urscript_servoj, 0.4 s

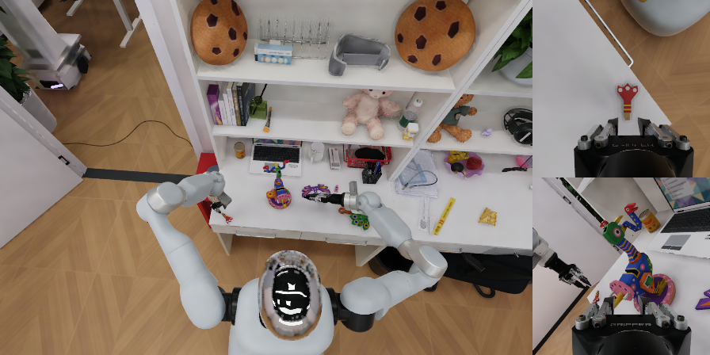R joints -17 32 -41 80 86 -28 -42, 533 -146 170, 29 88 -38, 58 -47 -66, 35. L joints -44 -57 126 -84 -23 -9 42, 498 285 67, 0 -1 -100, -75 67 0, 30. Camera -86 42 1442, 49 1 -87, 0 -100 -1
servoj([-0.3019, 0.5587, -0.7073, 1.3882, 1.4963, -0.4906, -0.7323]) # right
rq_move(166) # right
servoj([-0.7597, -0.9954, 2.1958, -1.4700, -0.4060, -0.1560, 0.7403]) # left
rq_move(179) # left

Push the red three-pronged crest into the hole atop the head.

servoj([-0.7039, -1.0195, 2.1946, -1.4637, -0.3940, -0.1247, 0.7007]) # left
rq_move(178) # left
